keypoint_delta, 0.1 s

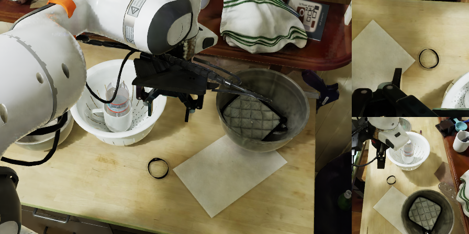R -15 728 481, -6 96 -26, -98 -1 17, 78. Camera 1025, 0 84 55, 100 0 0

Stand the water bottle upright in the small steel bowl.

R450508551491505521507502522
